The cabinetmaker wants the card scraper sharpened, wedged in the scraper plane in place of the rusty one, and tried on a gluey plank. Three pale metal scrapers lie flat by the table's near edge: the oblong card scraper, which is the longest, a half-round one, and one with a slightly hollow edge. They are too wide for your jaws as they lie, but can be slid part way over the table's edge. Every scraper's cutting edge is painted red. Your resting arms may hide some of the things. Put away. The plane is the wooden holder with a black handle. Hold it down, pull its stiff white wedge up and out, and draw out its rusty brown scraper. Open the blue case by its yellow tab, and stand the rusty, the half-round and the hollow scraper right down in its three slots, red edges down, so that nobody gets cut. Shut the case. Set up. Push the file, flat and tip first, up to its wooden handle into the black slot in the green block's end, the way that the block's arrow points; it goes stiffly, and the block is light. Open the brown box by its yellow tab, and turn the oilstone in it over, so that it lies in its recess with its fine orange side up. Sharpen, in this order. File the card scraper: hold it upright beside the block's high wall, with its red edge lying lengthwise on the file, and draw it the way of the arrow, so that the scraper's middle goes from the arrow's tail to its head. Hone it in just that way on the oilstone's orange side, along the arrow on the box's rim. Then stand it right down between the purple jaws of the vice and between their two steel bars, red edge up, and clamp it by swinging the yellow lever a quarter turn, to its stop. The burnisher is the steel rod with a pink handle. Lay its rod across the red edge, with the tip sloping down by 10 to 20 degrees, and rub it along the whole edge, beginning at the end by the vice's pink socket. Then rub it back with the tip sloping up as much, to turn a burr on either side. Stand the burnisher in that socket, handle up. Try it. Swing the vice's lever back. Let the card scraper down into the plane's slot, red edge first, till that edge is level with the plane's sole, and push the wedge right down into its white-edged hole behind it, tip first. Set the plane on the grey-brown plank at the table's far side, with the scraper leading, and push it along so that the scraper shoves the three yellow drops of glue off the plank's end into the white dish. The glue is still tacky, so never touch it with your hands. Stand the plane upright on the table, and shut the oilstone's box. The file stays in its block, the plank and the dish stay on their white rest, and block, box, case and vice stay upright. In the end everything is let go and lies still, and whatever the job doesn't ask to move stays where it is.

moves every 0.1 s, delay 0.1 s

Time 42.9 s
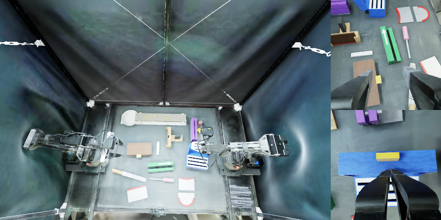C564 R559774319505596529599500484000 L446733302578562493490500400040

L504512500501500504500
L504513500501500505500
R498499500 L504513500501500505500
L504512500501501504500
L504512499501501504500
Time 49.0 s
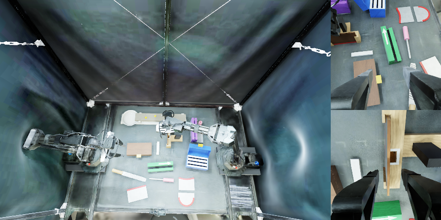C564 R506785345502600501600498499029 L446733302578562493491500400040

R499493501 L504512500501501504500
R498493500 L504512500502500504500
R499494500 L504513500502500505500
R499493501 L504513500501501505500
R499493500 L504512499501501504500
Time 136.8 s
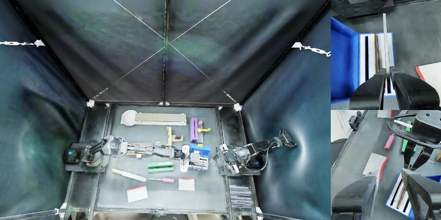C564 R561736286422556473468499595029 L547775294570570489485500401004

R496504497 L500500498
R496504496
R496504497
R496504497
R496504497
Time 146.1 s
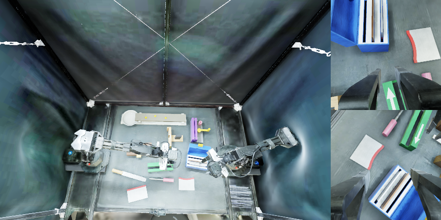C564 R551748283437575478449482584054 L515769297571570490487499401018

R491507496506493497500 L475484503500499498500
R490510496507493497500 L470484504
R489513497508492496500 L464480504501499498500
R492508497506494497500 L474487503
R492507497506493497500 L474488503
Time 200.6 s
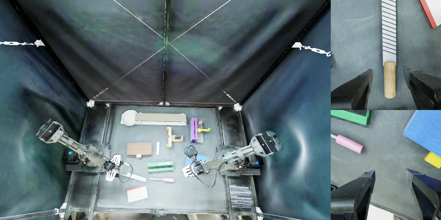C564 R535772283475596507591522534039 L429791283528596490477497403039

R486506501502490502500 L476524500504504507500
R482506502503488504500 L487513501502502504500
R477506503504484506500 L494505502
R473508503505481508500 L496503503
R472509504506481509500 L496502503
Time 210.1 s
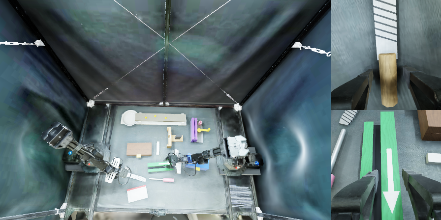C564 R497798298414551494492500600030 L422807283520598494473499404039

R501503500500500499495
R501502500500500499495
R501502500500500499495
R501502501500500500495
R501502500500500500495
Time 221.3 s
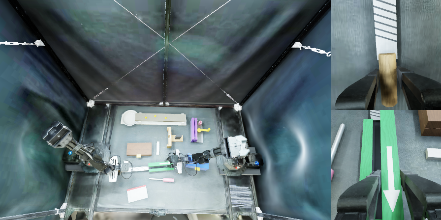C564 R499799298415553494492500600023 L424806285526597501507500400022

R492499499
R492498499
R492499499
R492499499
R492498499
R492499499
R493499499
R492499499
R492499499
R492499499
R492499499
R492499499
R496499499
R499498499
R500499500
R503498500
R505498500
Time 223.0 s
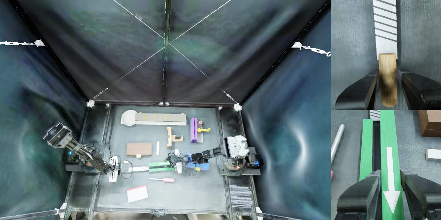C564 R499799298415553494492500600023 L425806285526597502507500400022

R507499500
R504499500
hold
hold
R499498500
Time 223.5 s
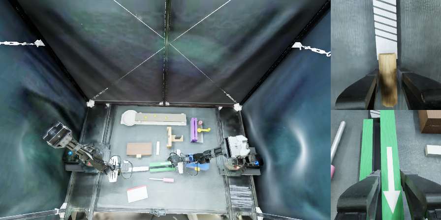C564 R501799298415553494492500600023 L424806285526597501507500400022

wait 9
L501500500500500499490
hold
hold
hold
hold
hold
hold
hold
hold
L499500500
L498500500
hold
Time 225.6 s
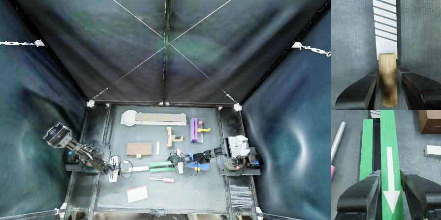C564 R501799298415552494492500600023 L425806285526596501508499400022

hold
hold
hold
L499501502
L498501502
L498501502
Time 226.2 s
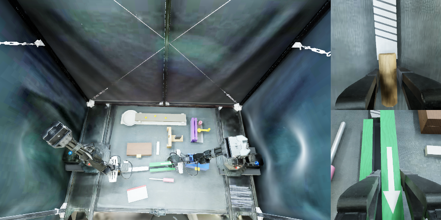C564 R501798298415552494492500600023 L424806285526596502508500400022

L500500500
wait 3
R497500500
R494501500
R493500499
R492500499
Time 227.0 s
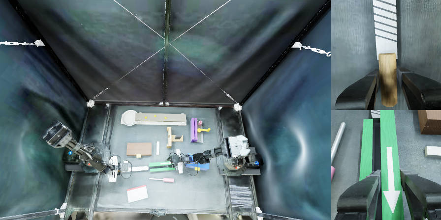C564 R500798298415552494492500600023 L424806286526596502507500400022

R491502499
R492503499
R492504499
R490503499
R491503499
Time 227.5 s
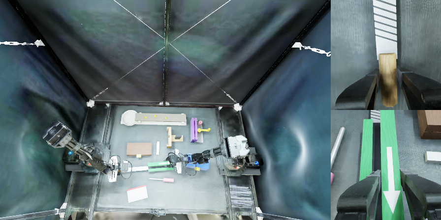C564 R498798298415552494493500600023 L424806285526597502508500400022

R492502499
R493501499 L502499500
R493499499 L502499500
R494500499 L502499500
R494500499 L502499500
R494500499 L502499500
R494500499 L502499500
R494500499 L502499500
R494500499 L502499500
R494500499 L502499500
R494500499 L502499500
R494500499 L502499500
R494500499 L502499500
R498500499 L502497500
R501500499499500501500 L502497500
R503499499 L502496500
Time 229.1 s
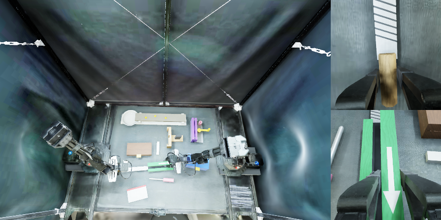C564 R497799298415553494493500600023 L423806286525597502508500400022

R506500499 L502496500
R508500499 L502497500
R509500499
R507500499
R504500499
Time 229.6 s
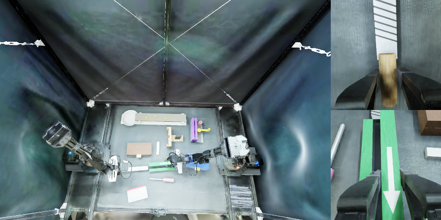C564 R500798298415552494493500600023 L424805286526596502508500400022

hold
hold
hold
hold
hold
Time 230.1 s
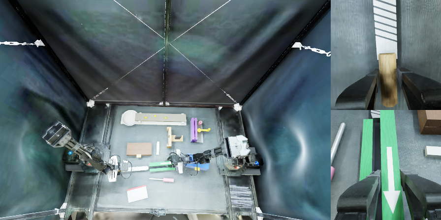C564 R500798298415552494493500600023 L424805286526596502507500400022

hold
R500500500500500500514
R500501500500500500507
hold
R501502500
R501503500
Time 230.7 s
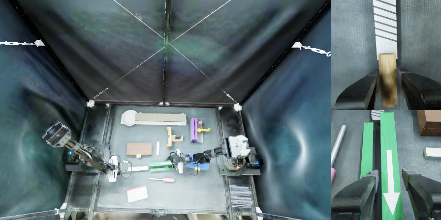C564 R500798298414551494493500600031 L424805286526597502508500400022

R501504500
R501504500
R501503500
R501504500
R501503500
R501504500
R501503500
R501504500
R501503500
R501504500
R501504500
R501504500
R501504500
R501504500
R501504500
R501504500500500499495
R501503500500500499495
R501503500500500499495
R501503500500500499495
R501503501500500499495
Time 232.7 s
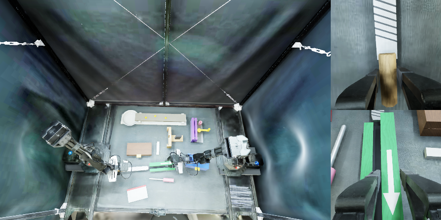C564 R500798298414551494493500600024 L424805286526597502508500400022

R501503500500500499495
R501503499500500499495
R501502499500500500495
R501503500500500499508
R501503501
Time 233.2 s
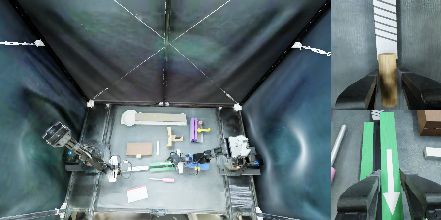C564 R500798298414551494493500600023 L424805286526597502508500400022

R501503501
R501503500
R501503499
R501503500
R501503500
R501503501
R501503500
R501503500
R501503499
R501503500
R501503500
R501503500 L499500499500500501490
R501503500
R501503500
R501503500
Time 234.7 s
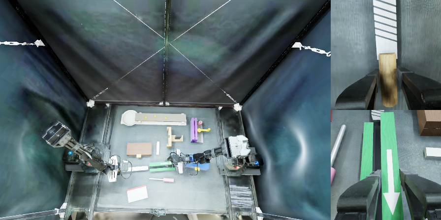C564 R500798298414551494493500600023 L424805286526597502508499400022

R501502501
R501502500
hold
R501502499
hold
R497501500
R494502499
R494502499
R493501499
R491501500
R492500499
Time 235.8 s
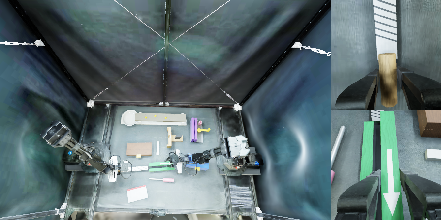C564 R499798298415552494493500600023 L424805286525597502508500400022

R492500500
R491500499
R492500499
R493499499
R495498499
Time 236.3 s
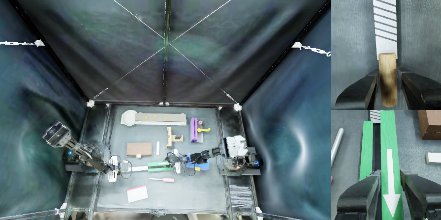C564 R496799298415553494493501600023 L424805286525597502508500400022

R496498499
R497498499
R497498499
R497498499
R497498499
R497498499
R497498499
R497498499
R498498499
R499498500
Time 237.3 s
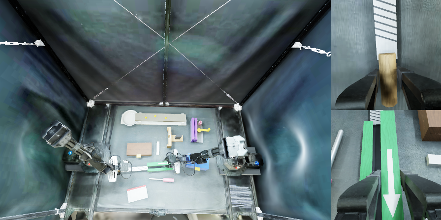C564 R496799298415553494493501600023 L424805286525597502508500400022

R499498500
hold
R499498500
hold
R499498499
hold
R499498499
R499498500
R499498500500500501490 L509500501
R499498500 L517500502
L524500502
L526500502
R501499500 L526499502
R502499500 L527499502
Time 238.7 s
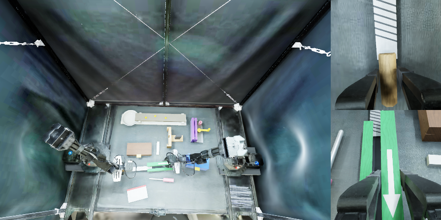C564 R496799298415552494493501600023 L431805286525597502507500400022

R503500499 L528498502
R505501500 L528499501
R506500500 L528499502
R506500500 L530497502
R506499500 L530497502498500499490
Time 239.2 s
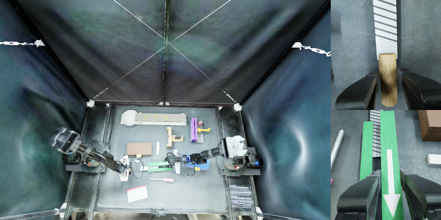C564 R496799298415552494493501600023 L442805287524597502507501400022

R507500499 L531496502
R506500499 L531496502
R505500500 L531496502
R504500499 L531496502
R504500500 L531496503
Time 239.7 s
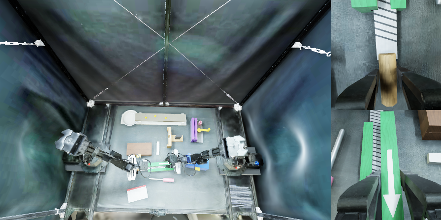C564 R497799298414551494493501600023 L453805288523597501507499400022

R504499500 L530495503
R504499500 L527495503
R504500500 L523495502
R503500500 L516495502
R503500501 L514494502
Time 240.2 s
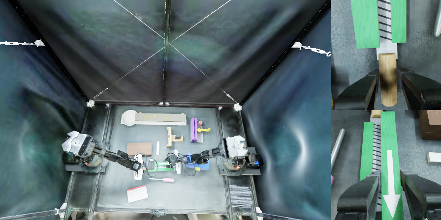C564 R497799298415551494493501600023 L462805288523597501507500400022

R503500500 L514494501
R503500500 L515494502
R503500501 L516494502
R503500500 L516495502
R503500500 L516494501499499497490
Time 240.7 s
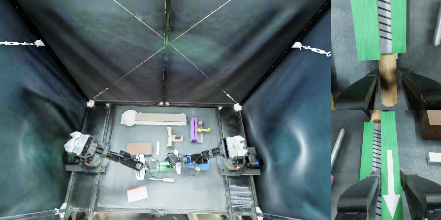C564 R497799298415552494493501600023 L465805289522597501507500400022

R503500501 L515494502499499496490
L514494502499499496490
L513493502499500496490
L513494502499500496490
L513493502499499496490
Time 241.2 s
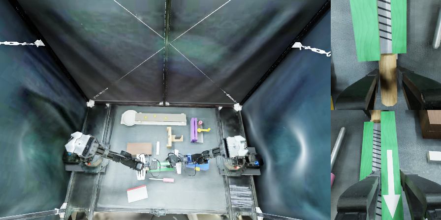C564 R497799298415552493493501600023 L465806288521598501507500400022

L513493502499500496490
L513493502499500496490
L513493502500499495490
L513493502500499495490
L513493502500500495490
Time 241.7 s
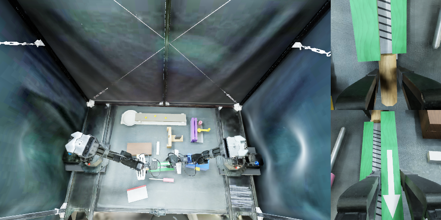C564 R498799298415552493493501600023 L465806288521598501507500400022

L513493503499500496490
L513493502499500496490
L513493502499500496490
L513493503499499495490
L513493502499500495490
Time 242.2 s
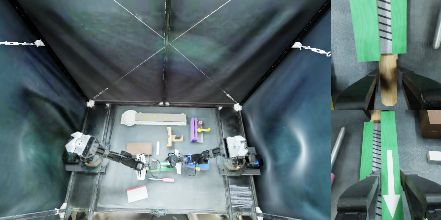C564 R498799298415552493493501600023 L465806288521598501507500400022

L513493502499500495490
L514493502499499495490
L515493502499499495490
L516492502499500495490
L516492502499500495490
L516492502499500495490
L515493502500500495490
L515493502500500495490
L515492502500500495490
L515492502499500495490
L515492502499500495490
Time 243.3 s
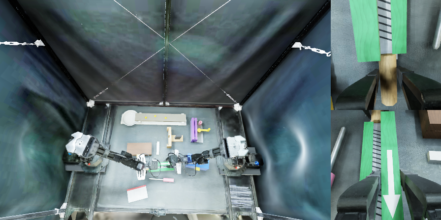C564 R498799298415552493493501600023 L466806288521598501507500400022

L515492502499500495490
L515492502499500495490
L514493502499500495490
L514493502500500495490
L515492502499500495490
L515492502499500495490
R500500501501499500518 L515492502499500495515
R500500501501499500518 L515492502500500495515
R500500501500500500513 L512493502500500495513
L505496501
L503497501
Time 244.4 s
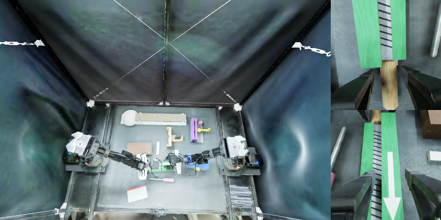C564 R498799297415552493492500600039 L469805289524597501506500400035

L502497500
L502497501
L501497501
L501497500
R500478501 L491478500501497503500
R500456502500501500500 L481458500502495507500
R501451513501504497500 L477461499504492507500
R501457522502507495500 L478475498506489505500
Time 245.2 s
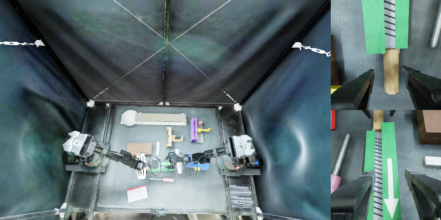C564 R498791298415553493493501600039 L465798290518598504510503401035

R501468526501508494500 L481488499507490504500
R504469527501508493500 L484490502508490502500
R508469528500508492500 L485491504509490502500
R509468528500508492500 L485492504510490501500
R513468526500507492500 L487491505510490499500
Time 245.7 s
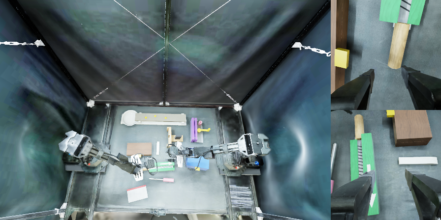C564 R501777308422562503503500600039 L457795290509598518527515405035

R517468524500507492500 L489491507511490497500
R519467522499507492500 L490490508511490496500
R511477515499505496500 L488490509513488494500
R504488508 L488491511514487493500
R499495502 L489493512516487491500
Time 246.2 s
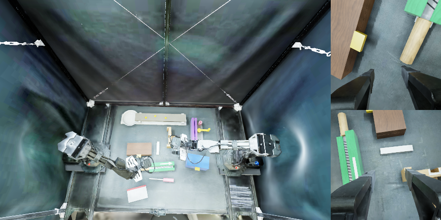C564 R508766316429570509512500599039 L453793293508593536545528416035

R498496501 L490495512516487489500
R497496501 L491499512516488488500
R497497501 L492503512516489488500
R497497501 L493506512516490488500
R497497501 L494508511516490488500
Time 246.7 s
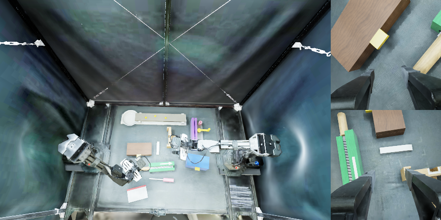C564 R509766316429570509513500599039 L451793297514581557568534435035

R497497501 L496511511516491486500
R497496501 L497512511516492485500
R497496501 L499512509514495483500
R497497501 L501512506513497481500
R497497501 L502510504510500481500
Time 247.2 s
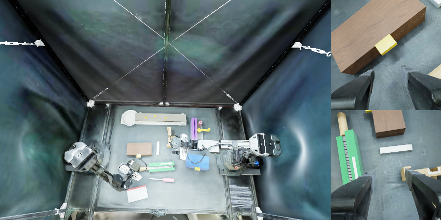C564 R509766316429570509513500599039 L451799300522563574584526453035

R497496501 L501508503508502484500
R497497501 L501506503506502487500
R497497501 L500505503505503488500
R497497501 L500504502504503489500
R497497501 L500504501503503489500
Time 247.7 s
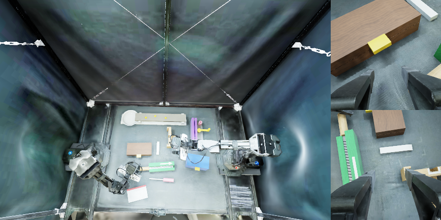C564 R509766316429570509513500599039 L454803299537550578588508454035

R497497501 L500505501503503490500
R497497501 L498502502503503494500
R497497501 L497500503503502499500
R497497501 L496499504
R497497501 L496499503
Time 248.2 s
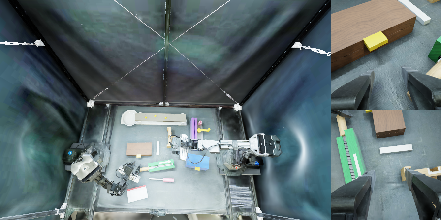C564 R509766316429570509513500599039 L455804299544545578588498452035

R497497501 L496498503
R497496501 L496499503
R497497501 L497499503
R497496501 L497499504
R497497501 L496499503
R497497501 L496499503
R497497501 L496499503
R497497501 L496499503
R497497501 L496499503
R497497501 L497499503
L499499501
hold
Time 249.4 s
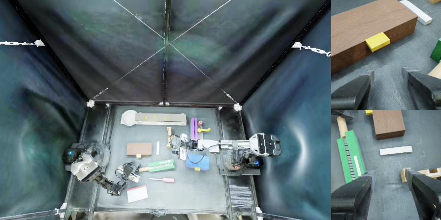C564 R508765316429570509513500599039 L454804299544544579587500451036

hold
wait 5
R486501503 L500499501500500500464
R471501505 L500499501500500500464
R466500505 L500500500499500499478
R464499505
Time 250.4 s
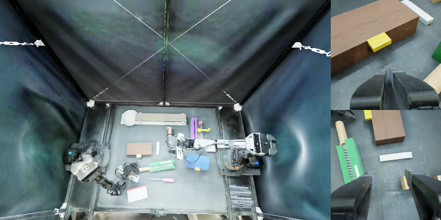C564 R502765318429570509513500599039 L454804300543544579587501452001

R461499505
R464499505 L502498499
R478499503 L502498499
R491498500 L502498499
R498498500 L503500506
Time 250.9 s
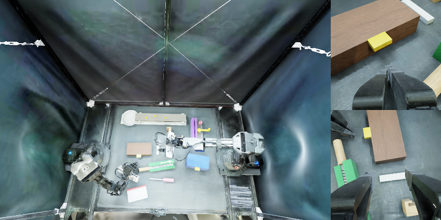C564 R488766320429570509513500599039 L453804300543544579587501451000

R500497499 L504502512
R500497499 L505504518
R500497499 L505504521
R500497499 L505504519
R500497499 L504504517500500500500
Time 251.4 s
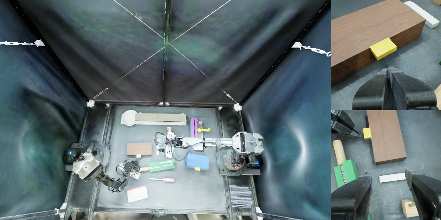C564 R488766320429570509513500599039 L455806305544544578587500451000

R500497499 L502503511
R500497499 L501501506
R500497499 L501498503499499499500
R500497499 L501495503498499498500
R500497500 L501488503494498496500
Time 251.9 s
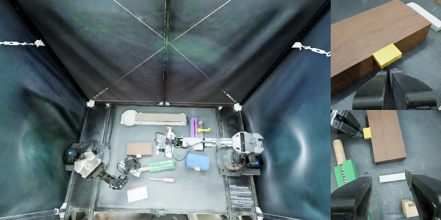C564 R488766320429570509513500599039 L455806308544544578587500450000

R500498499 L501481503492498494500
R500497499 L502478504490498493500
R500497499 L502478506489498492500
R500497499 L502478507489497492500
R500497500 L502479509489497492500
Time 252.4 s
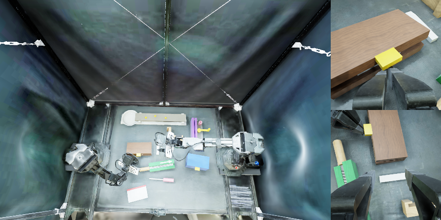C564 R488766320429570509513500599039 L455799308547550573587487452000

R500498500 L502479510489496492500
R500498499 L502480512488496493500
R500498499 L502481513489495493500
L502482514489495493500
R500497500 L502483515489495494500
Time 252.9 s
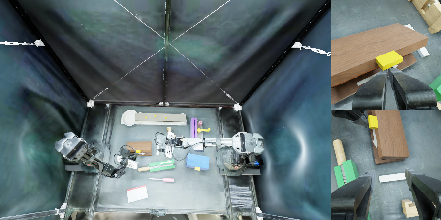C564 R488766320429570509513500599039 L456791312549557566587471461000

R500497500 L501484517488494494500
R500498500 L501486518488494494500
L502487518488494495500
L502489519489493496500
L502489520489492496500
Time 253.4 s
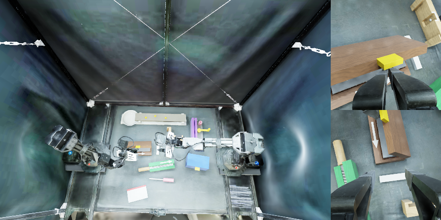C564 R488766320429570509513500599039 L456785319548564559587459474000

L502491521488492496500
L504491521488492495500
L505492521488492496500
L506493521488492496500
L506495522487491497500
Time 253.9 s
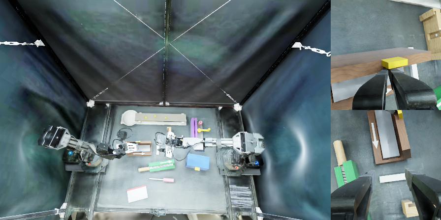C564 R488765320429570509513500599039 L455782328545572553588453491000

L506497522487491498500
L506499521487491498500
L506501520487491498500
L506500514491494499500
L506501513492494499500
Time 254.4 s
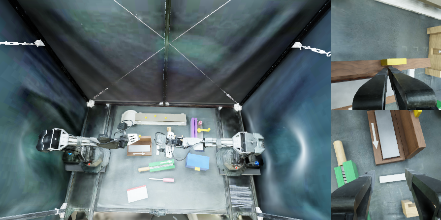C564 R488765320429570509513500599039 L455782337539580545587452510000

L507502511492495500500
L506502513492495500500
L506501509494496499500
L506501508495497499500
L508500509496497499500
